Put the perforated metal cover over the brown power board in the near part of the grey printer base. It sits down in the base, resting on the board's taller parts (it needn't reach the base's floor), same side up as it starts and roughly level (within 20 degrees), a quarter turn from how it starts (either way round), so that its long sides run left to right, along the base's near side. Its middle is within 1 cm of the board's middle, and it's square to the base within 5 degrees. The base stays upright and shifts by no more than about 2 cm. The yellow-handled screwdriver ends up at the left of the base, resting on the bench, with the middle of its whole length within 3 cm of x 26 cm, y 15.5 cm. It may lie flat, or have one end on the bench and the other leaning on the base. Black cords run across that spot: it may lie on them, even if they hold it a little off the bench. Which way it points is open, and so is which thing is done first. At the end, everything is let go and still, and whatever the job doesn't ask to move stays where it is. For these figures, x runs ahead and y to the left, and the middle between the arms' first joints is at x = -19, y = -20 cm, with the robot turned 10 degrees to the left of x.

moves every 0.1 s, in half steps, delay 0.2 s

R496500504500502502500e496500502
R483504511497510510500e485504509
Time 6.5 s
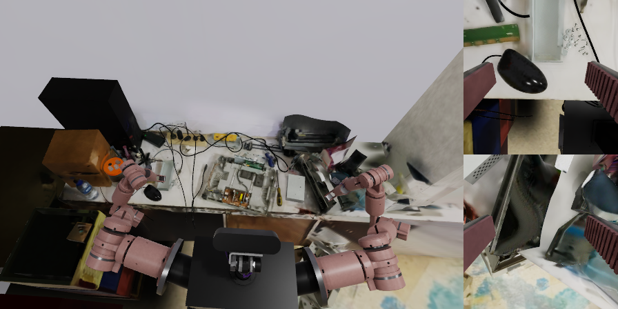C557 R625783380503595532578478558082e651755330 L403784394501595530600500496081e378758347

R468504528495518518500e469504518
R453506541492524525500e456504527
R437506550488530529500e442500536
R423508555486532529500e430496541
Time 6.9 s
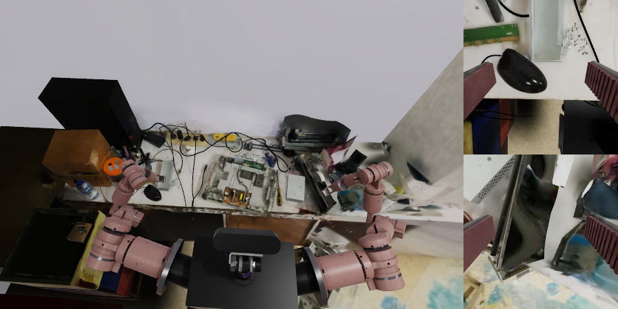C557 R620782385497595531586486550082e647755333 L403784394501595530600500496081e378758347

R411512556482532527500e421492543
R403514550477532524500e413484544
R394518541475530518500e407476542
R390518531475524512500e404470538
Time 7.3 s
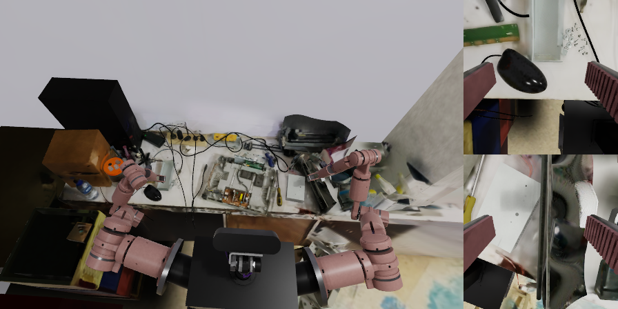C557 R601784401483596523597512523082e629752343 L403784394501595530600500496081e378758347

R391520517474520504500e406462532
R396518507478516495500e409458526
R406514498481512491500e415456520
R419514489483510487500e423456513
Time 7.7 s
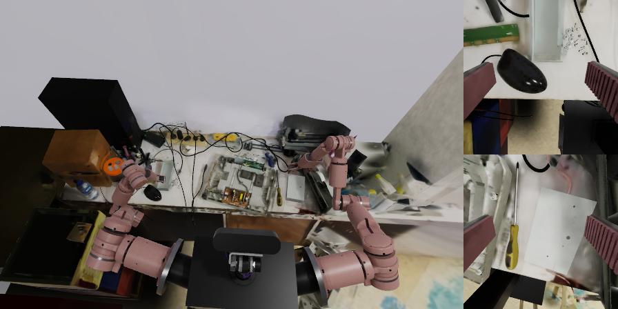C557 R581787407481598511598518504082e612745350 L403784394501595530600500496081e378758347

R435510484487506483500e432460506
R451506483491502485500e444466504
R467506484495502488500e462476498
R483506487495502492500e478488497
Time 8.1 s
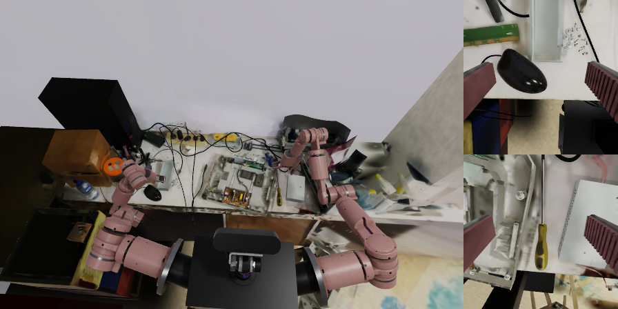C557 R566789406491600503600509496082e597736353 L403784394501595530600500496081e378758347

R493506490e490494499
R497506492
R499504492
R499504492
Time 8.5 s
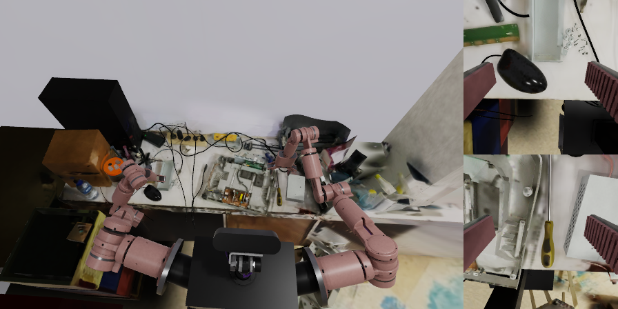C557 R562789406496600502600504494082e592733353 L403784394501595530600500496081e378758347

R501506492
R501506492
R500504496
R500502496
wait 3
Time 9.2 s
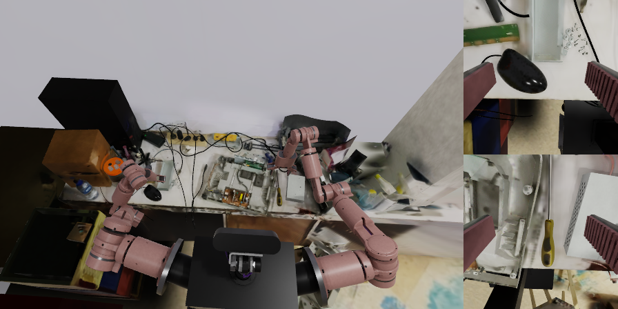C557 R562789405496600501600504494082e592733353 L403784394501595530600500496081e378758347

R504510500500498500484
R508520497500498500484
R510522497500500500474
R510520497500500502484
R506512498500498502491
R506512500500498500485
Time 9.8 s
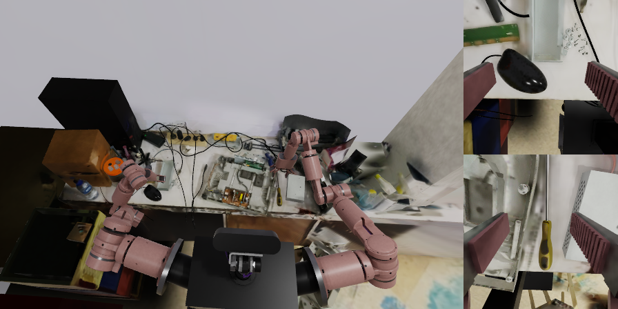C557 R564792405496600501600504495056e593736352 L403784394501595530600500496081e378758347

R508514499500500500485
R506512498500500500491
R504512498500498500487
R504512500500498500488
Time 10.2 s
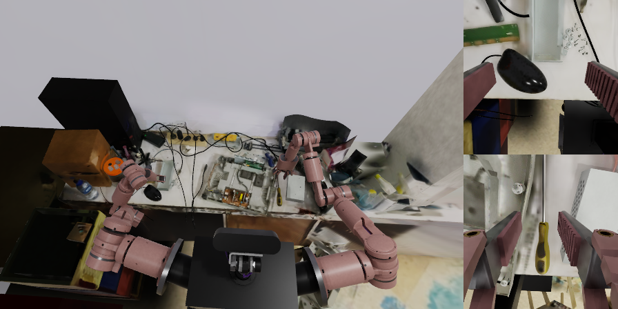C557 R565795404495600501600505495037e594738351 L403784394501595530600500496081e378758347

R506512500500500500493
R504510498
R502510498500500500496
R502510500500500500495
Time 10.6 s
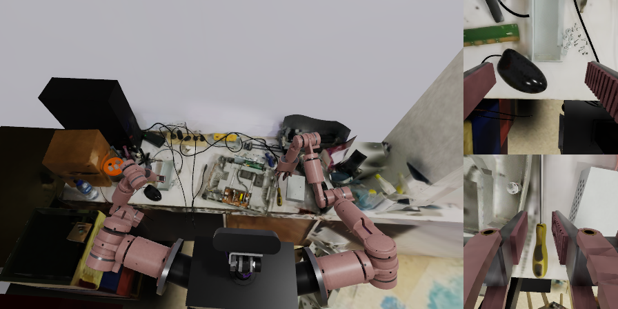C557 R566798404495600501600505496025e595740351 L403784394501595530600500496081e378758347

R502508500
R500506500
R500506500
R502506500
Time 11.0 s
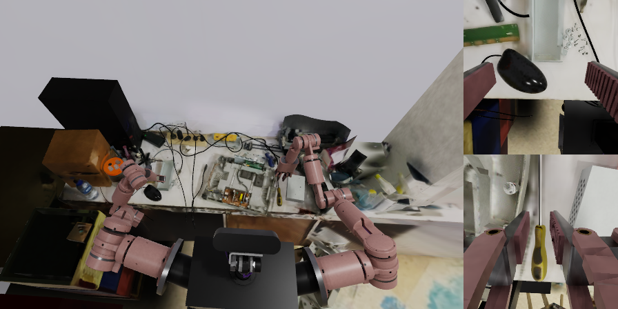C557 R566799404495600501600505496021e596741350 L403784394501595530600500496081e378758347

R500506498
R500504500
R500504500
R500504500
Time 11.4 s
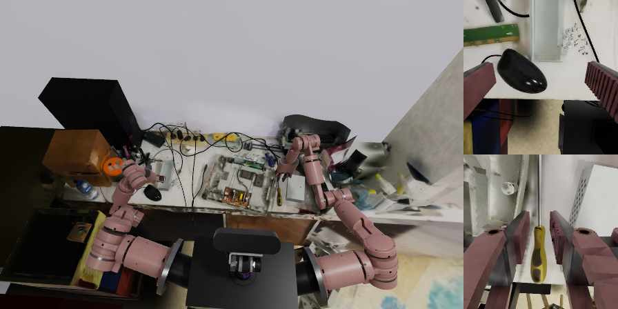C557 R566801404495600501600505496021e596742350 L403784394501595530600500496081e378758347

R500504500
R500504500
R500506500
R500506500
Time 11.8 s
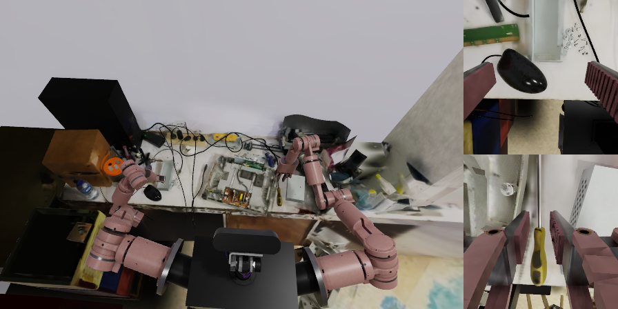C557 R566801404495600501600505496021e596742350 L403784394501595530600500496081e378758347

R500504498
R500504500
R500504500
hold
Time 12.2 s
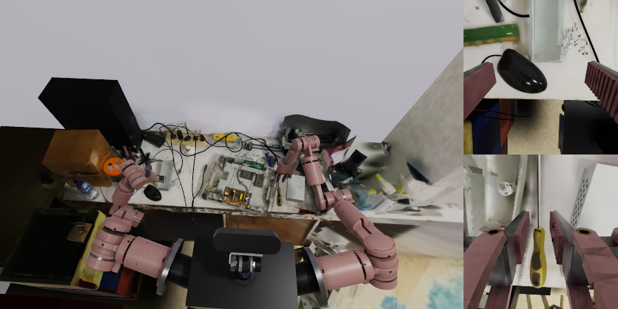C557 R566803404495600501600505496021e596742349 L403784394501595530600500496081e378758347

hold
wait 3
R500510502
R498518502
R498520500500502498500
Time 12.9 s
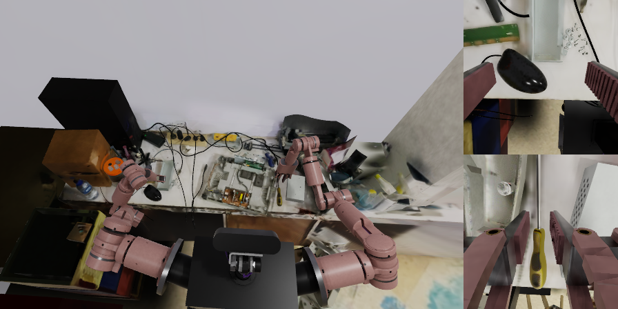C557 R566804405495600501600505496021e596743349 L403784394501595530600500496081e378758347

R500520500
R500520500
R498522500
R498520500
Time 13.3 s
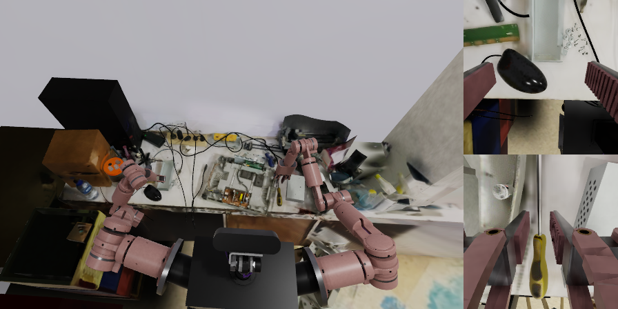C557 R566808405496600501600504495021e596744348 L403784394501595530600500496081e378758347

R500518498
R500516500
R500514500
R500510498
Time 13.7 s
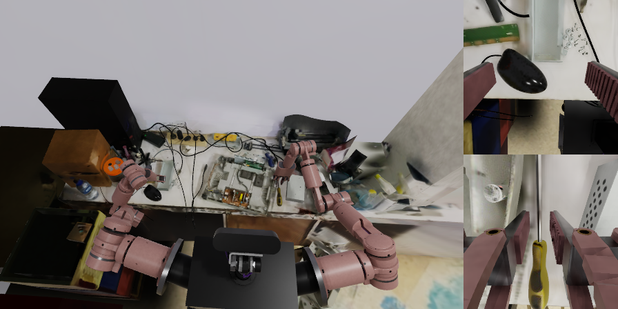C557 R566812405496600501600504495021e595745348 L403784394501595530600500496081e378758347

R500506500
R500502500500502500479
R500500500500502500479
R500500500500500500491
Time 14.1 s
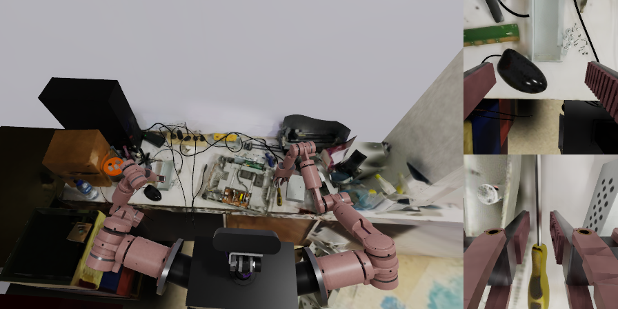C557 R566814405496600501600504495015e595746347 L403784394501595530600500496081e378758347

R500500500500500500495
R500500500500500500495
R500500500500500500495
R500488500
R500476500
R500474502
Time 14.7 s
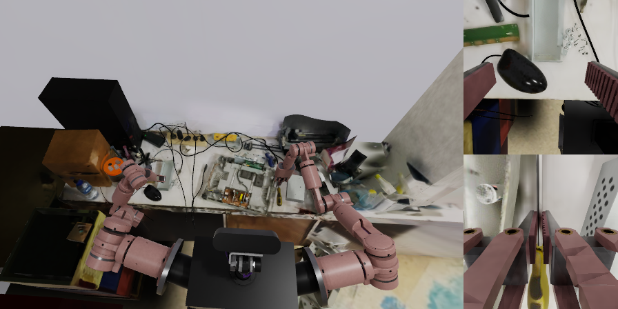C557 R566814404496600501600504495005e595746347 L403784394501595530600500496081e378758347

R500474502
R500472500
R500472502
R502474502
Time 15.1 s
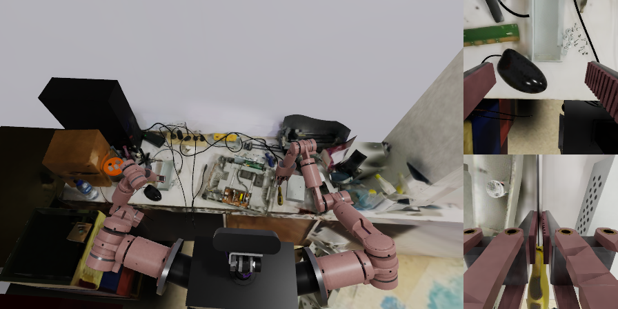C557 R566809404497600500600503495005e595744348 L403784394501595530600500496081e378758347

R502474500
R500474502
R500472502
R500472500
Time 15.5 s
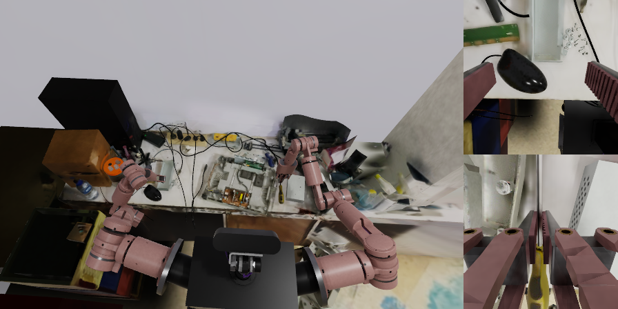C557 R566803404497600501600503495005e595742349 L403784394501595530600500496081e378758347

R500474502
R500474502
R500472500
R498484500
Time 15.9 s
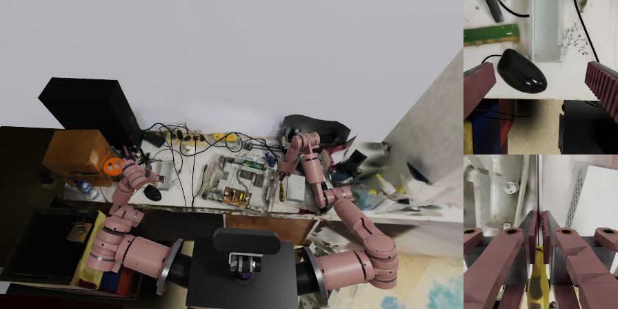C557 R566796404497600500600503495005e595739351 L403784394501595530600500496081e378758347

R498496502
hold
hold
hold
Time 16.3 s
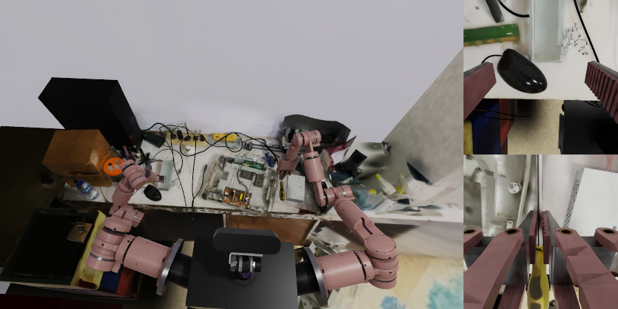C557 R566794404497600501600503495005e593738351 L403784394501595530600500496081e378758347

R432492504505502520495e481506491
R288456512510508565495e440516474
R210404511510516596495e413518458
R284400502503518578495e431512462
R418456495498508532495e471506484
R488494497
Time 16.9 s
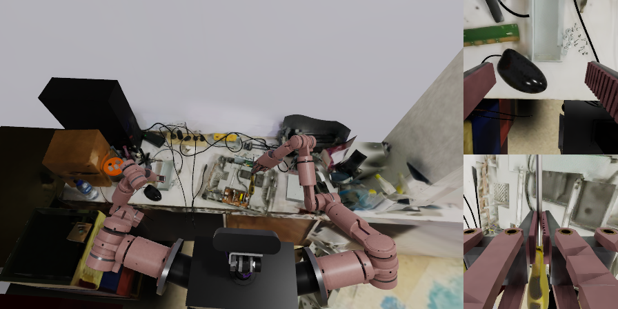C557 R519778407445583511582556487005e583740346 L403784394501595530600500496081e378758347

hold
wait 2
L510502503500500498500e506500502
L539506512497502492500e521500509
L578508523493502484500e539500519
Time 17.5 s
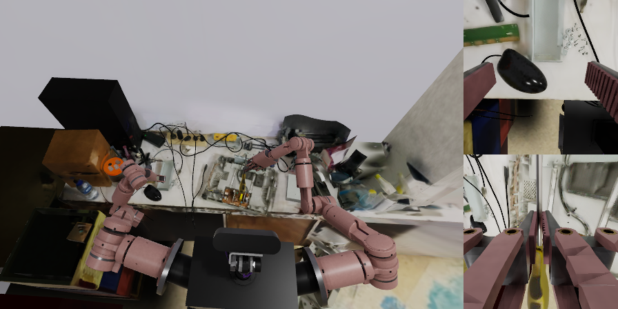C557 R517777407443581511580558487005e580741345 L403784394501595530600500496081e379758348

L612508531488504477500e560496528
L644504533488508471500e574494531
L670496531486508469500e586486532
L688486522484510467500e596476534
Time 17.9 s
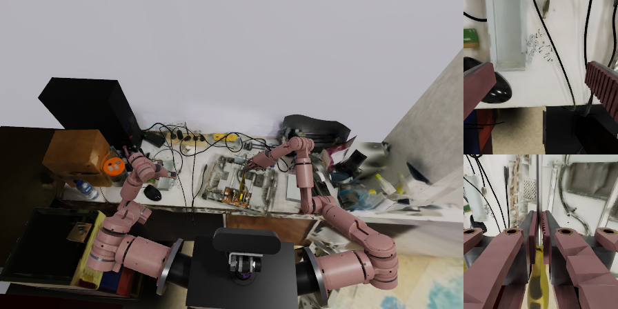C557 R517777407443581511580558487005e580741345 L423785399516596524599485495081e388758352

L699474511482512467500e602470531
L702464497482514471500e604460527
L695458481484516475500e599456520
L678456470484514477500e591456512
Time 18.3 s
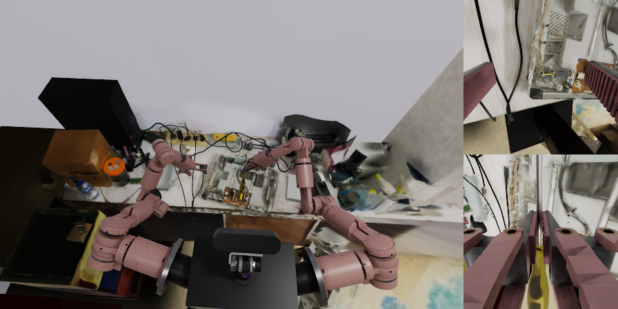C557 R517777407443581511580558487005e580741345 L470781403543590507590458490081e411752358

L656456464487512481500e579456507
L628462462489512487500e566460502
L592470468491510493500e550468501
L551482481496504494500e528480500
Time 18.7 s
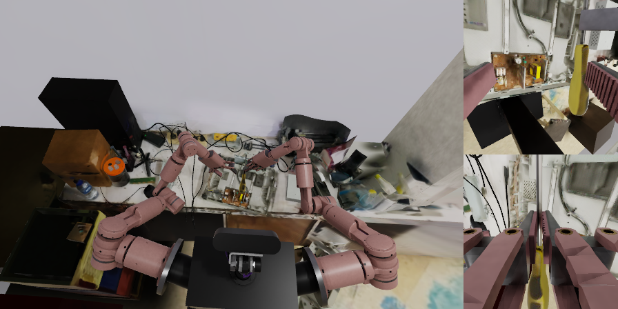C557 R517777407443581511580558487005e580741345 L501773397554584494583445487081e427744360

L518492493e508496499
hold
hold
hold
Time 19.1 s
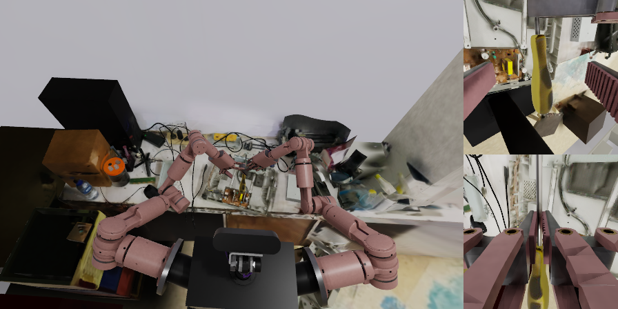C557 R517777407443581511580558487005e580741345 L511770393557581490580442487081e433740360

hold
L504508498500500500490
L508514497500500500490
L510516495500500502483
L510516495500500500489
L508516495500500500484
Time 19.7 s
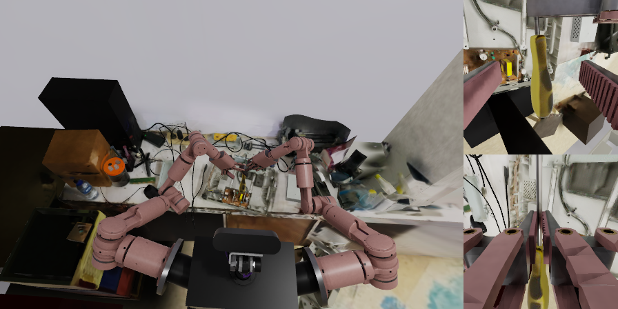C557 R517777407443581511580558487005e580741345 L512771393557582490580442487071e433741360

L508516495500500500489
L510514497500500500485
L510514499500500500490
L508512497500500500489
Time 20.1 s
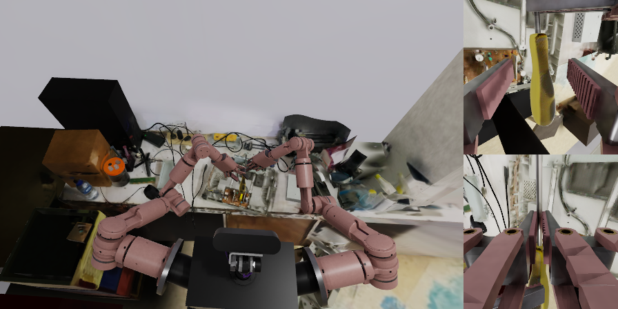C557 R517777407443581511580558487005e580741345 L514775392557582490580442487051e434743358

L506510498500500500494
L504506500500500500494
L502504500
L502502500500500500462
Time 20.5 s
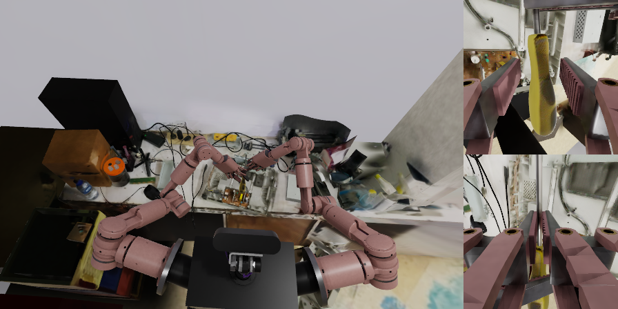C557 R517777407443581511580558487005e580741345 L516777392557581490580442487039e434744358

L500500500500500500463
L500500500500500500476
L500500500500500500479
L500500500500500500479
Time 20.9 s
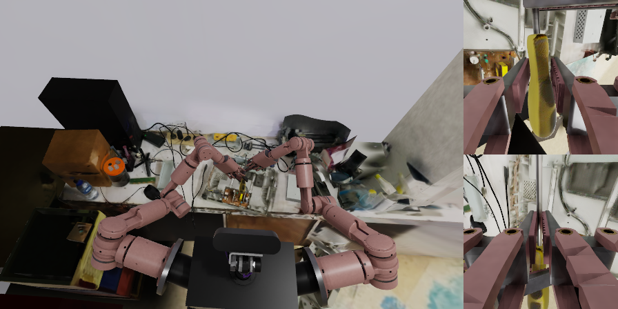C557 R517777407443582511580558487005e580741345 L516777392557581490580442487021e434744358

L500500500500500500479
R500500502500500500521
R502498500500500500521
R506490500500500500517
R510486499
R510488499
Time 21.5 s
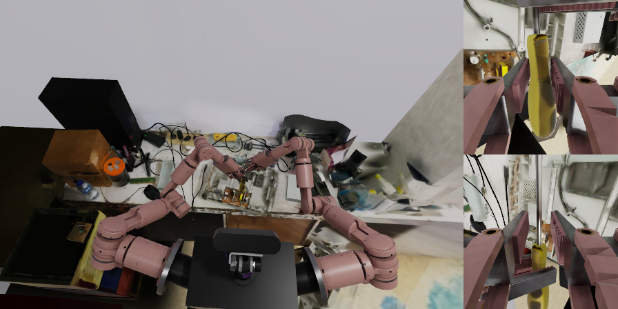C557 R517776406443582510580558487023e580741345 L516777392557581490580442487021e434744358

R508488499
R508488499
R508488499
R508490499
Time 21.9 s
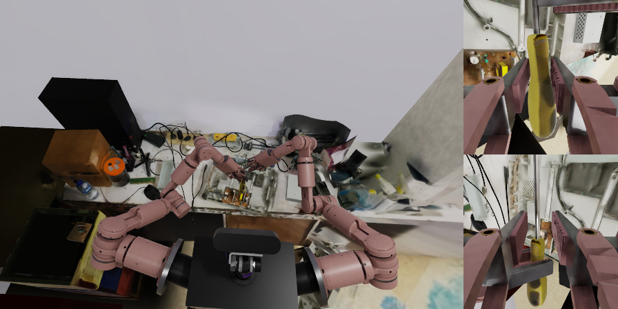C557 R520774406443582510581558486025e581740345 L516777392557581490580442487021e434744358

R510486499 L494490500
R514480499 L488482503
R514478499500500500475 L486478505
R514478499500500500475 L484478503
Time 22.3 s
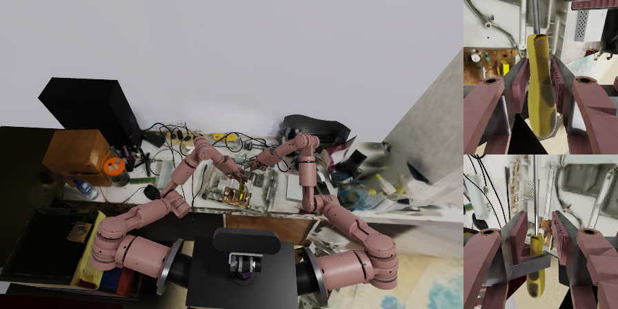C557 R522771405443582510581558486025e582740346 L515777391557582490581442487021e434744358

R508488501500500500486 L492488503
hold
hold
hold
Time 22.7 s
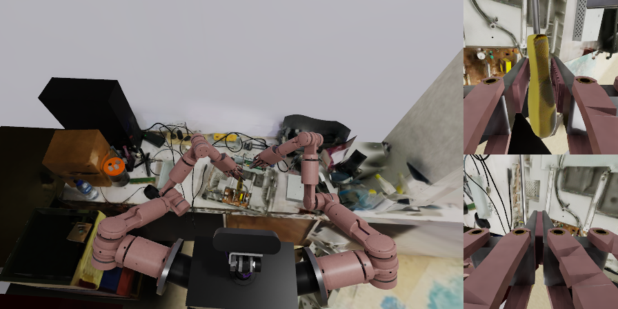C557 R524767405443582510581558486000e582738347 L513773392557582490581442487021e431742360

hold
L432546530503494520490e475504510
L267632585506484564490e416510528
L318598562503488548490e433506520
L279580552501484554490e423504517
L237578551500482564490e413502518
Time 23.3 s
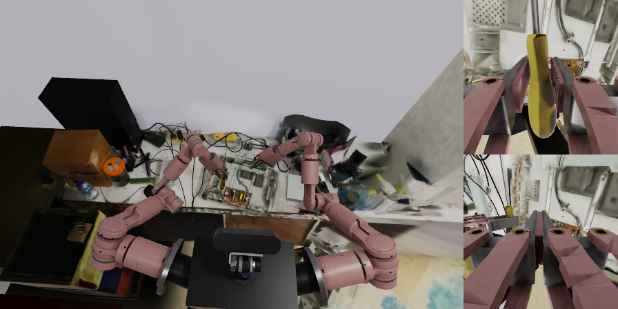C557 R524767405443582510581558486000e582738347 L487788402535593495593464491021e424743362

L369534521500490532490e456500507
L478504505500498506490
hold
hold
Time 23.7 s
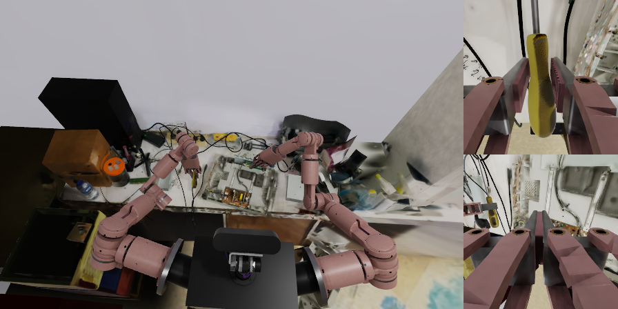C557 R524767405443582510581558486000e582738347 L451800409505600498600495500021e412744365

hold
hold
L500512500
L500524500
L500528498
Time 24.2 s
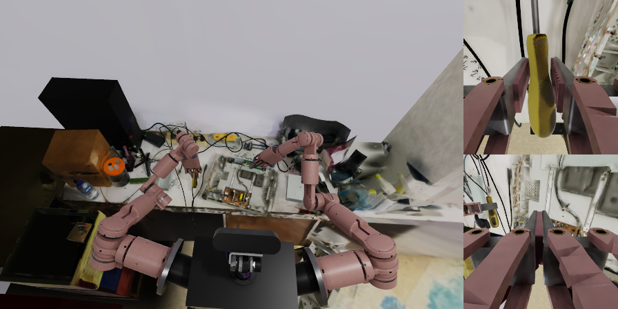C557 R524767405443582510581558486000e582738347 L451800409506600498600494500021e412744365

L502528498
L502528498
L500526498
L500526498
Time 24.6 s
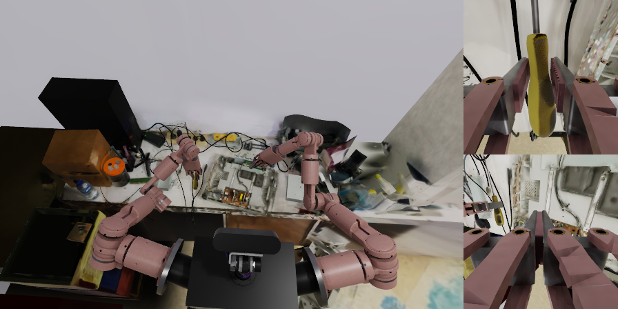C557 R524767405443582510581558486000e582738347 L452806409506600498600494500021e411746363

L502528498
L500522498
L498518500
L500514500
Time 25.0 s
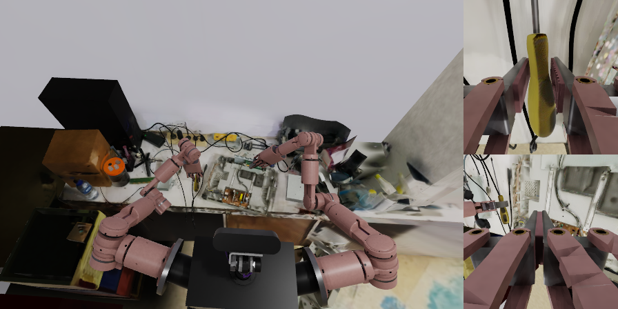C557 R524767405443582510581558486000e582738347 L452812409506600498600494500021e411748362

L500510500
L500508500
L500506500
L500502500500500500514
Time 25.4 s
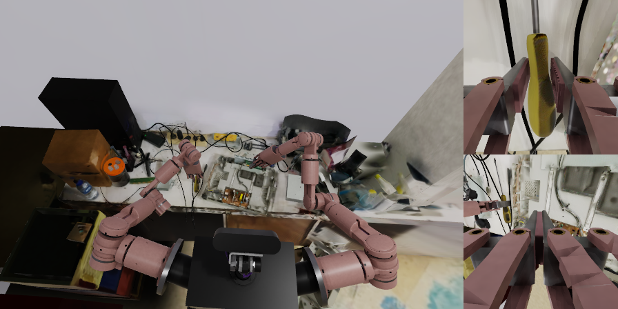C557 R524767405443582510581558486000e582738347 L452814409506600498600494500021e411749362

L500502500
L500500500500500500507
L500496498
L500486498
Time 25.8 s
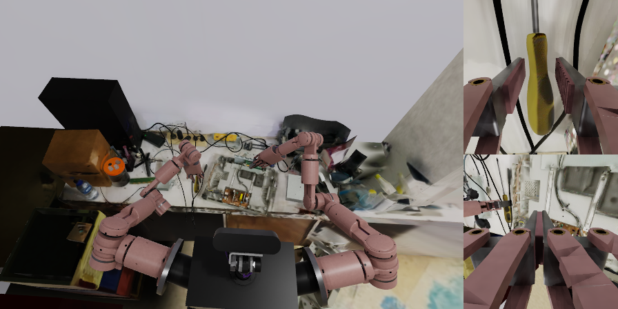C557 R524767405443582510581558486000e582738347 L452814409506600498600494500031e411749361

L500476500
L500474502
L500474502
L500474500500500500510
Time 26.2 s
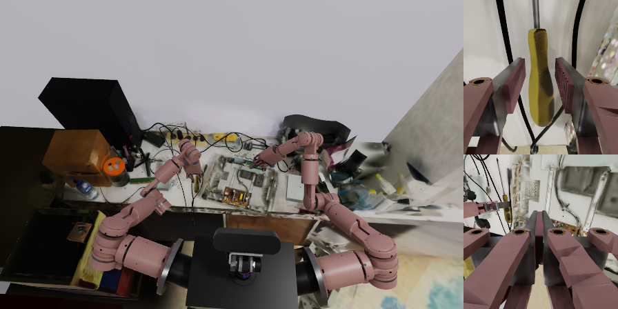C557 R524767405443582510581558486000e582738347 L452812409505600497600495499030e411748362

L502474500500500500510
L502474502500500500517
L500474502500500500512
L500474502502500500517
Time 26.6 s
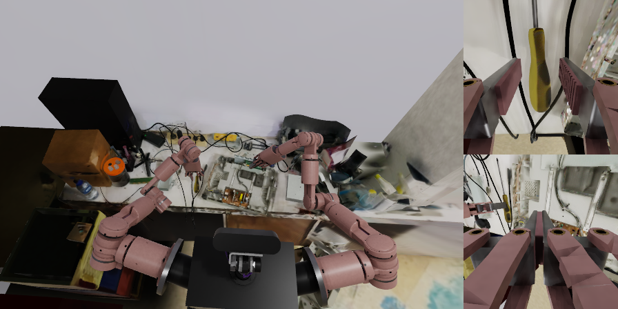C557 R524767405443582510581558486000e582738347 L452806409505600497600495499040e412746363

L500474502502500500512
L500486500500500500507
L502496500
hold
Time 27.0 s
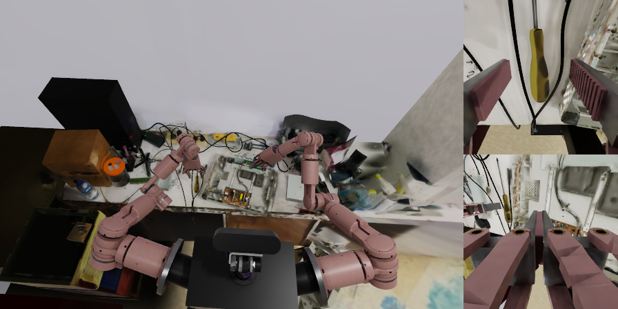C557 R524767405443582510581558486000e582738347 L452801409505600498600495499058e412744364

hold
R504502502502498498500e502502500
R510508503508494495500e506504502
R521514509511488491500e514508501
R531520514515484487500e520504507
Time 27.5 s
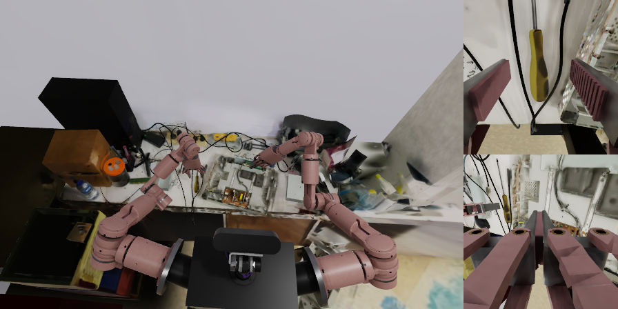C557 R524767406444582511581557488000e583738348 L452800409505600498600495499058e412744365

R541524517521478485500e526508506
R549530521523472480500e532510506
R558534522525470476500e537508508
R566536522526466472500e541510507
